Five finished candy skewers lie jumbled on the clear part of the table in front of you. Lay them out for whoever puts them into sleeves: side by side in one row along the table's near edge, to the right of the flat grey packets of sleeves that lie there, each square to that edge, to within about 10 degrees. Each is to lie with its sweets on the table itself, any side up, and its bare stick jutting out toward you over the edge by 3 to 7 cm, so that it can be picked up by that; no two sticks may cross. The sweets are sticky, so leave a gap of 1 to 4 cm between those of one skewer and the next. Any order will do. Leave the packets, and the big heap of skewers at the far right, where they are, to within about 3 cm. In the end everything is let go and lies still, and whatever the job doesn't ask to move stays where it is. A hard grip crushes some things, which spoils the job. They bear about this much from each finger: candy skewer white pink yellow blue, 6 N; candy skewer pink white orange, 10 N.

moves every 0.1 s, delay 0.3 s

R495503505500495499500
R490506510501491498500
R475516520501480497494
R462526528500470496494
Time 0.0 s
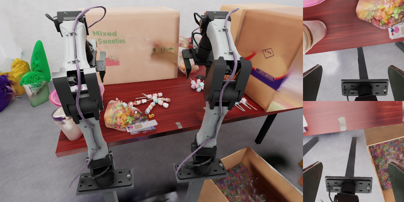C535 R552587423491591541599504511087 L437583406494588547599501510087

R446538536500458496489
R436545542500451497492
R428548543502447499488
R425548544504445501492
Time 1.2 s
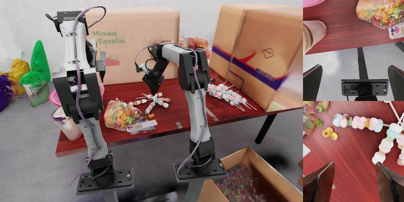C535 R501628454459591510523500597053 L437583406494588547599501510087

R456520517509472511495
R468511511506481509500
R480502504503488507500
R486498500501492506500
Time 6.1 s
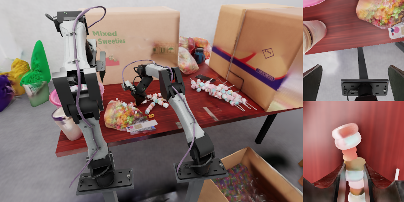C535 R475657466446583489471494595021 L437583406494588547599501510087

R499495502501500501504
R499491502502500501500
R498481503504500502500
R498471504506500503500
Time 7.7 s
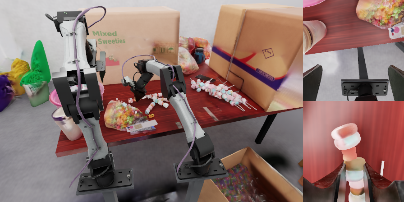C535 R474650468444583494471488595021 L437583406494588547599501510087

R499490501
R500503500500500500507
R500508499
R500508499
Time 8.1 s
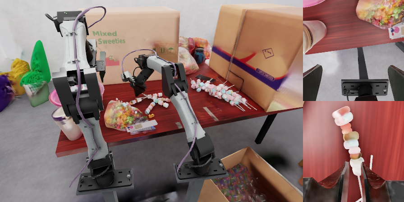C535 R474641469442581498471481594016 L437583406494588547599501510087

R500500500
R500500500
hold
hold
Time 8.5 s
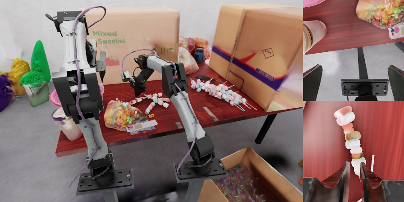C535 R474642468442581498471482594014 L437583406494588547599501510087

hold
R493502502505496498515
R487504505509493495515
R479504505511490495525
R473504506513489496516
R482510506508492497510
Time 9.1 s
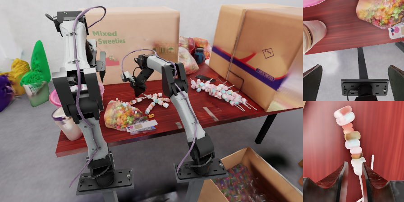C535 R474642468443582498471482594023 L437583406494588547599501510087

R493520505503495496500
R500520508502497497500
R502519508501498497500
R502518506501498498500
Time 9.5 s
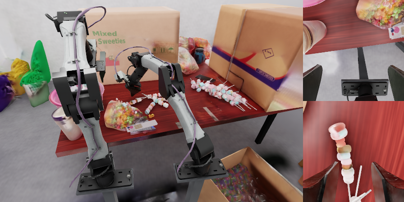C535 R466637467444583502463473589043 L437583406494588547599501510087

R501518506
R501516505
R501513505
R501506505
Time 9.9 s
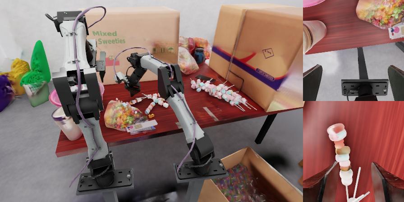C535 R465639468445584502461472588043 L437583406494588547599501510087

R500499505
R500496504
R500497503
R500497502
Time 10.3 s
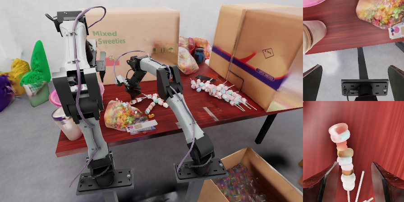C535 R466643468447585501459474587043 L437583406494588547599501510087

R500497501
R500498500
R500498500
R500498499
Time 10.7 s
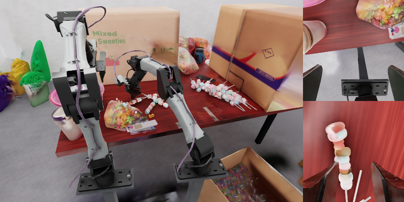C535 R466643469446584502459473587043 L437583406494588547599501510087

R500498500
R500498499
R500498499
R500498499
R500498499
R500498499
R500498499
R500498499
R500497501500505498500
R500496503501509497500
R500503500500511495500
R498510497499511495500
R499519493497508495500
R497521490496503495500
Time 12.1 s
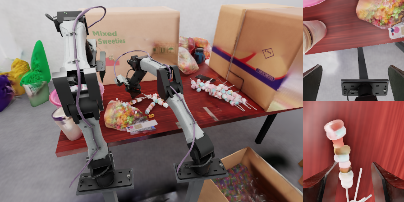C535 R467643470448585504463473589043 L437583406494588547599501510087

R496518492496501496500
R496522493496501497500
R497524493495501496500
R497526493495500496500
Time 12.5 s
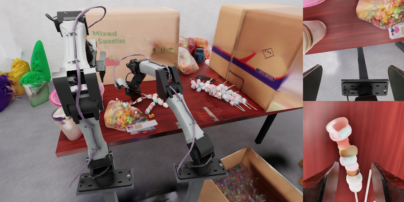C535 R468649469452588504468478592043 L437583406494588547599501510087

R497524493496500496500
R497519494497500497500
R496512494498500498500
R496512494498500498500
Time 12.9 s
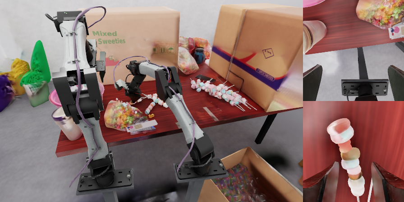C535 R468652469453588503468480593043 L437583406494588547599501510087

R496512494497500498500
R496512494497500498500
R497512494497500498500
R498509496
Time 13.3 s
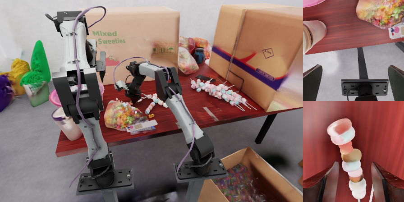C535 R468653469453588503468480593043 L437583406494588547599501510087

R499503498
hold
R501498500
hold
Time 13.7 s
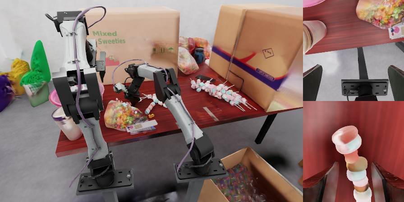C535 R467656467455589501467483593043 L437583406494588547599501510087

hold
hold
hold
hold
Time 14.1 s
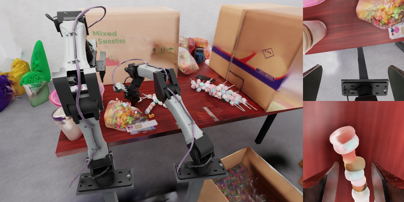C535 R467656468454589501468482593043 L437583406494588547599501510087

R501501499
hold
hold
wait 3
R502501500
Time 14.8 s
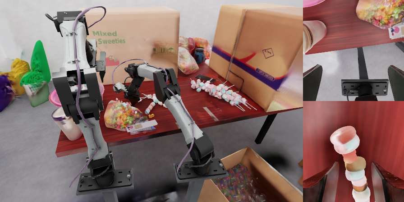C535 R467656468455589501468483593043 L437583406494588547599501510087

R503503501
R503503501500500499494
R503503500500500499494
R502503500500499499488
R502502500500499500488
R502502500500499500488
R501502500500500500488
R501502499500499500488
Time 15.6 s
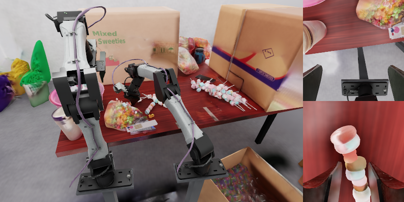C535 R467656468455589501468483593032 L437583406494588547599501510087

R501502499500499500491
R501502499500500500492
R501502499500500500494
R500501500500499500494
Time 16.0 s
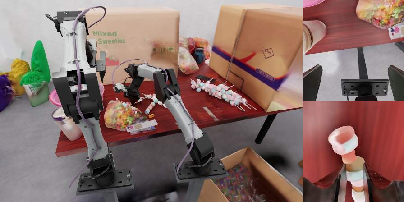C535 R467656468455589501468483593021 L437583406494588547599501510087

R500496500501499500504
R500491501502500501500
R498480503504500502500
R498470504505500503500
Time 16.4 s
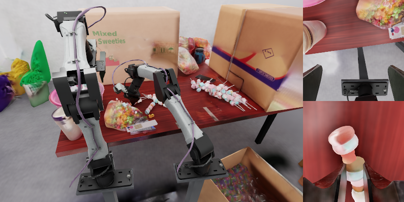C535 R467657467455590500468483593021 L437583406494588547599501510087

R498459505507500504500
R496448507509500506500
R496446507510500506500
R496445507510500506500
R497452506509500505500
R498461505507500504500
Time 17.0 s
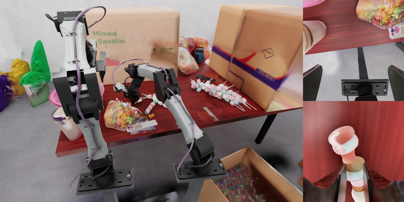C535 R467655468455589501468482593021 L437583406494588547599501510087

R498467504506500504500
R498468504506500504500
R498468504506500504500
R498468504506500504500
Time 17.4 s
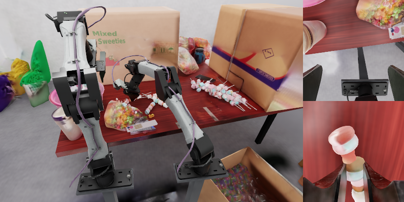C535 R467650468453588504468479592021 L437583406494588547599501510087

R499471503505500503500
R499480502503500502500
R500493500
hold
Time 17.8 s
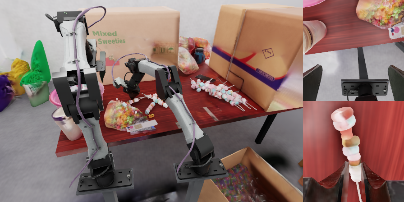C535 R466646469452587507468476592015 L437583406494588547599501510087

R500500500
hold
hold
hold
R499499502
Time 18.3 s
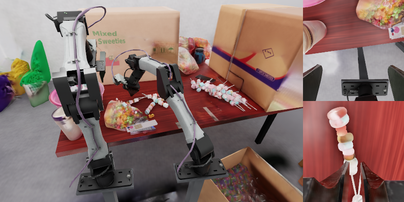C535 R466641469451587508469473591015 L437583406494588547599501510087

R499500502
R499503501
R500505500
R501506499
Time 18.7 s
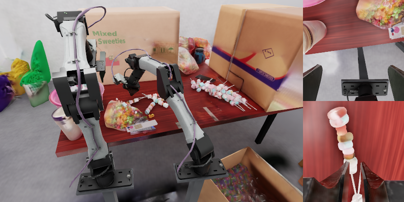C535 R466640469450586509469473591015 L437583406494588547599501510087

R500506500
R498507503505499496514
R496508507511497492513
R491510504512495490523
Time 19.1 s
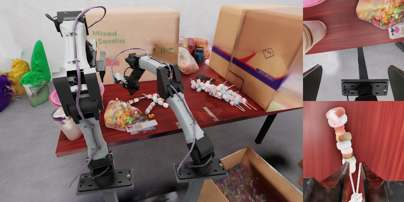C535 R466640469450586509469472591015 L437583406494588547599501510087

R485509501512494490515
R485506500509495494510
R490505502507497496500
R496505506505499498500
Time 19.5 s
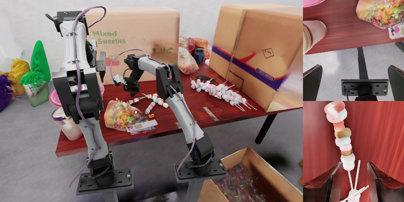C535 R466641470456589513465470589037 L437583406494588547599501510087

R498505507504500499500
R498505506503500499500
R497505506503500500500
R497506505
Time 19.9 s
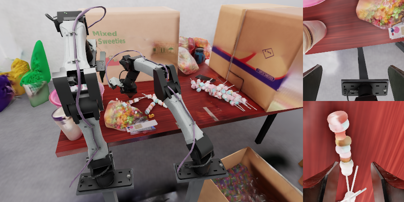C535 R463641468459590515460468586042 L437583406494588547599501510087

R498506503
R500507501
R500506499
R500504499
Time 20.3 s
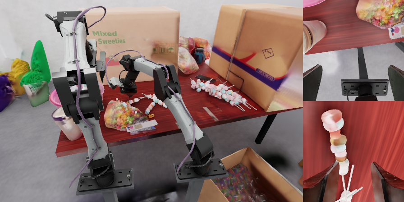C535 R463641470458589518461465585042 L437583406494588547599501510087

R500503499
R501503499
R501503499
R500503499
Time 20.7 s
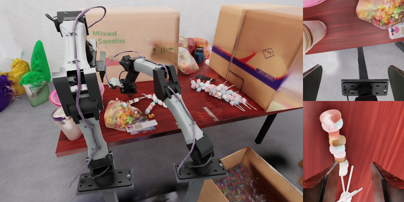C535 R463642470458589518460464585042 L437583406494588547599501510087

R500502499
hold
hold
hold
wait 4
